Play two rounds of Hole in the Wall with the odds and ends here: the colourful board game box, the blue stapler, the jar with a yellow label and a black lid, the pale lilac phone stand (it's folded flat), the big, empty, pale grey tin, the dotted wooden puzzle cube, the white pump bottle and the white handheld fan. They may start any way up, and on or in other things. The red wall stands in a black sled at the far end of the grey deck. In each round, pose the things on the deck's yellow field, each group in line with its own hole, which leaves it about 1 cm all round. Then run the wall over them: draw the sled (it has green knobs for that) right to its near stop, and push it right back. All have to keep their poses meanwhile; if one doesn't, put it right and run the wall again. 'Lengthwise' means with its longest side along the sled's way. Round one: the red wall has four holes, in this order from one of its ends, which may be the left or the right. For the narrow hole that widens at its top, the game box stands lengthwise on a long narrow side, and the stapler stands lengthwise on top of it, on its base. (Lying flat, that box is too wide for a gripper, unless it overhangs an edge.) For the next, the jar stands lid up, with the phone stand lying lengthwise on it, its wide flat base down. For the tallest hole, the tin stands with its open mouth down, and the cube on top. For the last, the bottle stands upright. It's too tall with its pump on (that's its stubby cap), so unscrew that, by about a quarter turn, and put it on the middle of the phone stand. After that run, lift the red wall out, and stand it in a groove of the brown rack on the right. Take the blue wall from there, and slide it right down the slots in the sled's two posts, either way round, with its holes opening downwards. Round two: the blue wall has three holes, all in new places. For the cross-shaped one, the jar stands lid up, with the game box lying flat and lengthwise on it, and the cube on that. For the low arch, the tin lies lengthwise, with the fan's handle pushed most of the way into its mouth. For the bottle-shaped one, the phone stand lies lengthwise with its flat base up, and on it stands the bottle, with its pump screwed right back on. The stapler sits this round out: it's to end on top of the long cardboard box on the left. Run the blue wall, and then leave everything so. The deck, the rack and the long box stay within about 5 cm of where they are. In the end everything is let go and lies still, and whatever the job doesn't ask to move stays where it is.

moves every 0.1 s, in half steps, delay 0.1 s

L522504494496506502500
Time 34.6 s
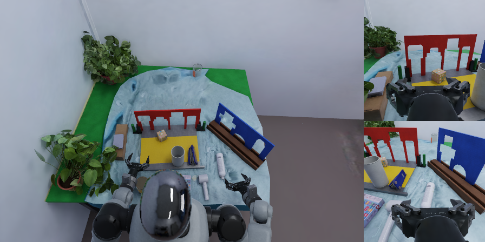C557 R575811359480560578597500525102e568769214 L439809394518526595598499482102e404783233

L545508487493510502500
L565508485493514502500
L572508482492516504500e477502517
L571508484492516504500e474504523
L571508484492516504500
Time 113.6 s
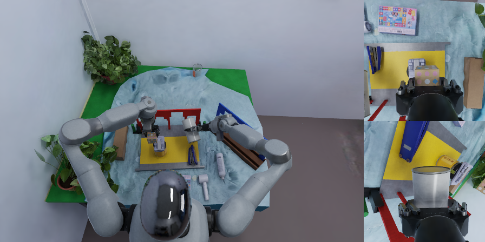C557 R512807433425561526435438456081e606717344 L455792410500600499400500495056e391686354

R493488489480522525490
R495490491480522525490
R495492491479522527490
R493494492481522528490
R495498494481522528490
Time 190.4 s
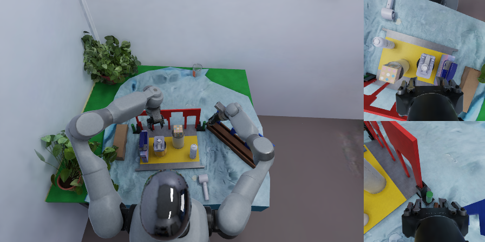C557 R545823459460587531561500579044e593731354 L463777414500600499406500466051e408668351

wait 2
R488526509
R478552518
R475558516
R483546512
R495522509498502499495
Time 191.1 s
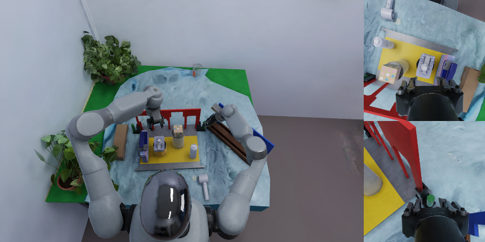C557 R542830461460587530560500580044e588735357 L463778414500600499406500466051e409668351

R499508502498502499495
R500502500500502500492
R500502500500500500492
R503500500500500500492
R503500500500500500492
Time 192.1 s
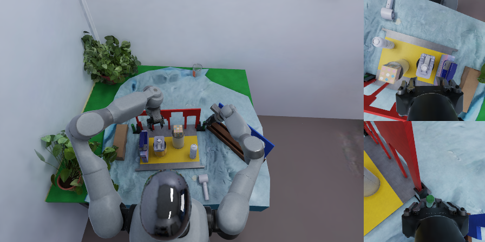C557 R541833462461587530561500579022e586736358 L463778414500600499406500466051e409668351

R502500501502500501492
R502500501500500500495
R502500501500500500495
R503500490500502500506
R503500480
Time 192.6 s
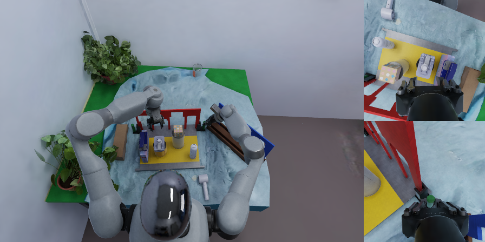C557 R541833462461587530561500579021e587736357 L463778414500600499406500466051e409668351

R504500452
R505500435
R504500422
R503500421
R504500420
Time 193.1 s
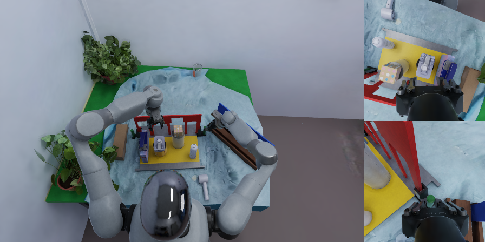C557 R542833449461587531561499579021e599734348 L463778414500600499406500466051e409668351

R504500420
R504500422
R504500422
R504500422e542482452
R506500421e540478452
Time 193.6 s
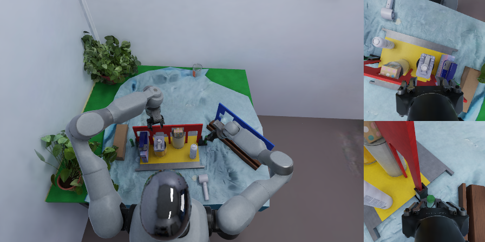C557 R543833430461587531561499579021e612732336 L463778414500600499406500466051e409668351

R506500421
R504500420
R504500422
R504500422
R502500451
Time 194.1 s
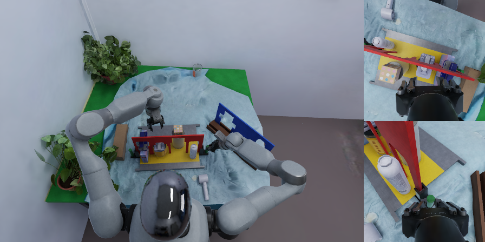C557 R543833413461587531561499579021e620729325 L463778414500600499406500466051e409668351

R503500457
R504502455e514484473
R504500452e515482471
R503500470
R502500474
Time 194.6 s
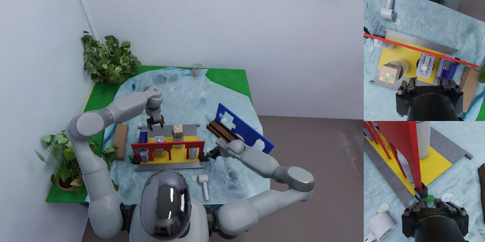C557 R544833402461587531561499579021e624727317 L463778414500600499406500466051e409668351

R501502476
R501502476
R501500486
R503500487e501482498
R503500487e501480498
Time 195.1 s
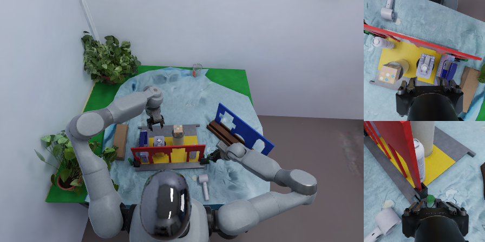C557 R544833397461587531561499579021e626726313 L463778414500600499406500466051e409668351

R502502484
R503502487
R503502487
R502500484
R501500488
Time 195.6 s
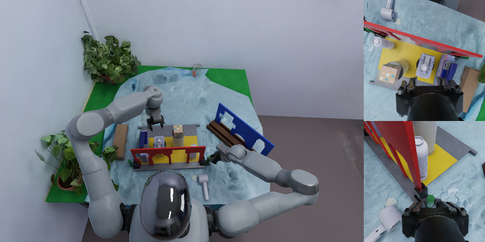C557 R544833394461587531561499579021e626724313 L463778414500600499406500466051e409668351

R501502496e499490502
R501502496e500490503
R501502496
R501502496
R501502496
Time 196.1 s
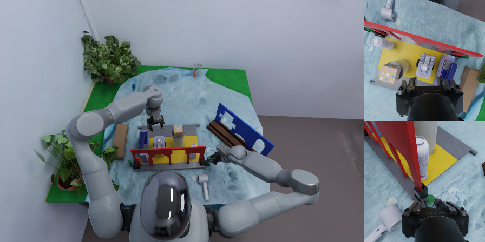C557 R545833393461587531561499579021e626722313 L463778414500600499406500466051e409668351

R501502496
R501502496
R501502496
R501502496
R501502496
R501502496
R501502496
R501502508
R500502523
R499502550
R497500569
R500500553
R500500553
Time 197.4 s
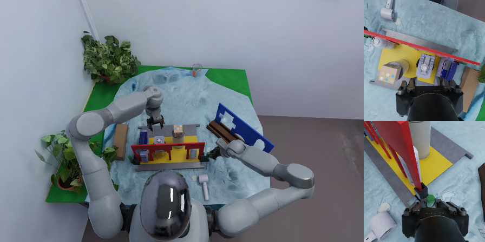C557 R544833401461587530561500579021e624723319 L463778414500600499406500466051e409668351

R498500564
R499502557
R499502557
R499500567e468492551
R500500556e471490544
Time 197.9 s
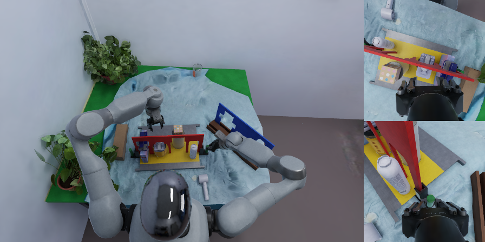C557 R543833416461587530561500579021e618723329 L463778414500600499406500466051e409668351

R500502556
R497502566
R499500557
R500500556
R497500566
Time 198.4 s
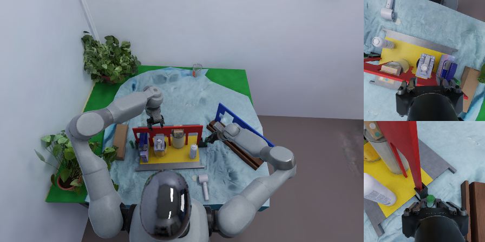C557 R543833429461587530561500579021e610723340 L463778414500600499406500466051e409668351

R499500557
R499500557
R499500567
R499500557
R500500556
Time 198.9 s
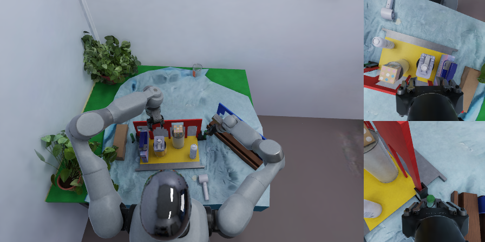C557 R542833444461587530561500579021e601725349 L463778414500600499406500466051e409668351

R498500554
R500500556
R500500536
R500500530
R499500527
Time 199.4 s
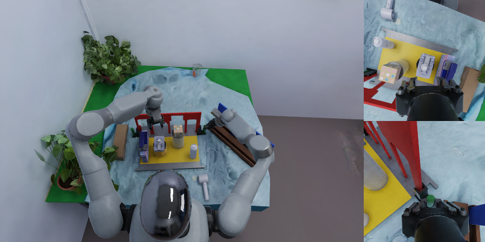C557 R541833454461587530561500579021e592727355 L463778414500600499406500466051e409668351

R501500528
R501500518
R501500516
R499500514
R501500516
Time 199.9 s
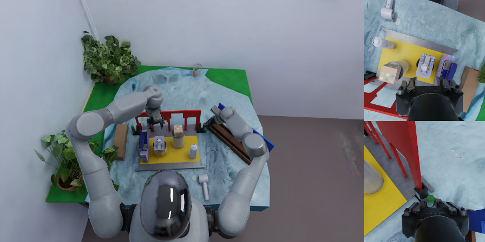C557 R541833458461587530561500579021e588729358 L463778414500600499406500466051e409668351

R500500513
R500500513
R499500514
R500500510
R501500506
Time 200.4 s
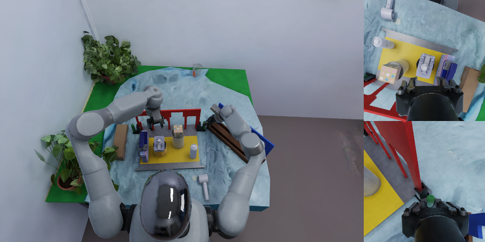C557 R541833461461587530561500579021e584730359 L463778414500600499406500466051e409668351

hold
hold
hold
hold
hold
hold
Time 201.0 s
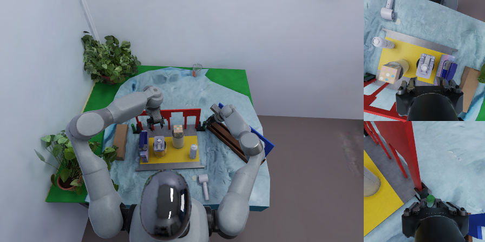C557 R541833462461587530561500579021e584730360 L463778414500600499406500466051e409668351

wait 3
R500500503503500500523
R500500503503500500523
R501500498500500500518
R501500498499500502505
hold
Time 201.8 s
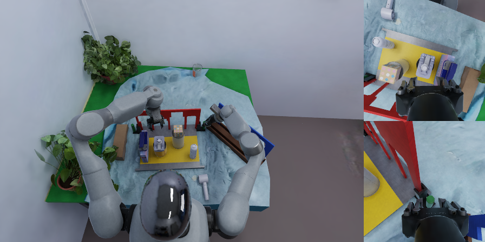C557 R541833462461587531561499579043e584730360 L463778414500600499406500466051e409668351

hold
hold
R502494494
R505486494
R516468489
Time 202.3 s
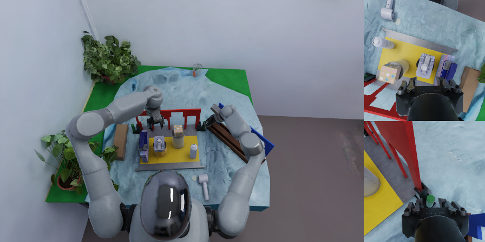C557 R541832462461587531561500579043e585730359 L463778414500600499406500466051e409668351

R524454486
R524456486 L500502510498492496491
R518464486 L500502520496484495491
R510482490 L497504536495472491494
R505492496 L499504544491466488500
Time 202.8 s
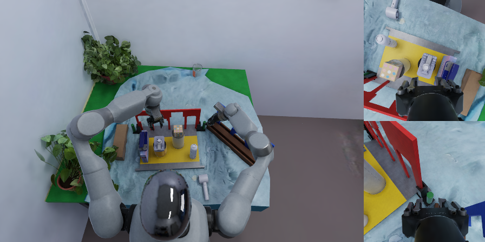C557 R545824459460587531561500579043e591724356 L464778416503600497409502459044e409670353

L496506550491462488500
R504500498 L494504554493462487500
R506500499 L495504552493462487500
R504500501 L495504552493462487500
R506500502 L496504550493462487500
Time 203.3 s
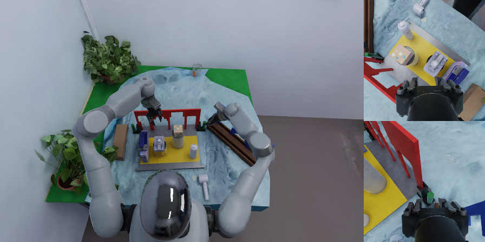C557 R545823458460587531561500579043e592723356 L464779426517598492427507432043e410678358

R504500501 L496504550493462487500
R506500499e495488504 L496504550493464487500
Re495486504 L495504552490464487500
L496502550490462487500
L497502553493462487500
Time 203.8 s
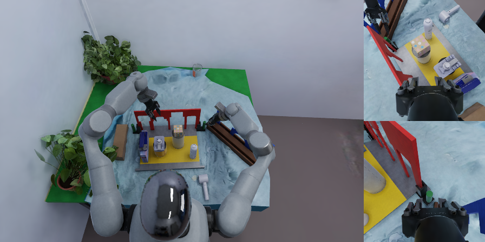C557 R546823458461587531561500579043e592722356 L465780438531595491454507412043e411687363

L496502550493462487500
L496506550493462487500
L496504545491466488500
L496502538493472489500
L497502533496478492500
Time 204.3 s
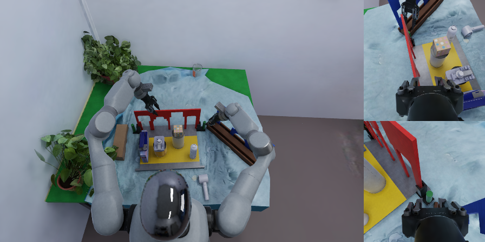C557 R546823458461587531561500579043e592721356 L465781449544590496484504401043e412696367

L498502519498486496500
L499502514498488496500
L502500514496488495500
L498504516496488495500
Re494490505 L499502514498490496500
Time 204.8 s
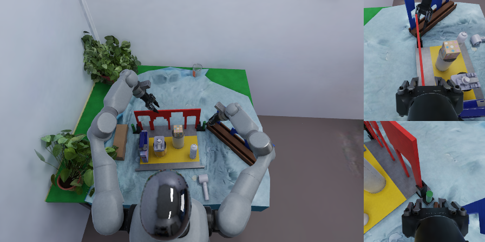C557 R546823458461587531561500579043e591721356 L465781454548588500497501400043e413700368

Re494490505 L497502513497490498500
L500502513497490498500
L500502513498490496500
L499500507500494497500
hold
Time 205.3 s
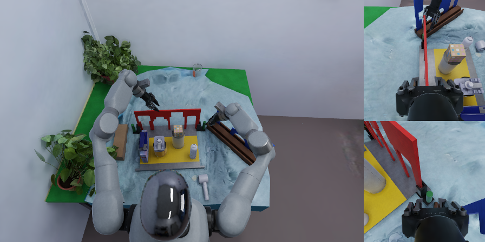C557 R546823458461587531561500579043e591720356 L465781457550586502504500400043e414702369

hold
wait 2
L512524501
L526550500
L535564497
L538562497
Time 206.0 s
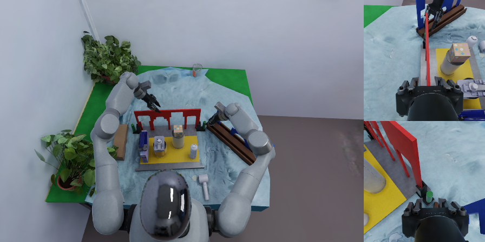C557 R546823458461587531561500579043e591720356 L468787458551586503506500400043e415705369

L530546500
L520534500
L510516500500500500460
L506506499500500500460
L503500500500500500468
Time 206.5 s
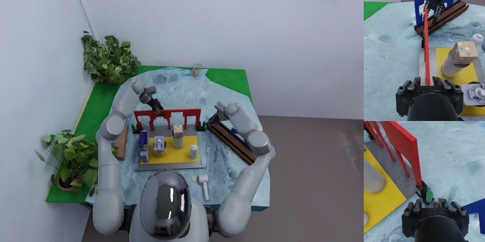C557 R546823458461587531561500579043e591720356 L473796457550586502506499400022e418710371

L503500500500500500488
L502500501500500500493
L502500501500500500493
L502500501500500500493
L502492501
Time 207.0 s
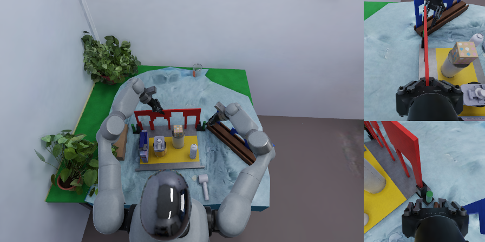C557 R546823458461587531561500579043e591720356 L473796457550586502506499400008e419710371

L502486501
L500468500
L502454501
L499446502
L499448502
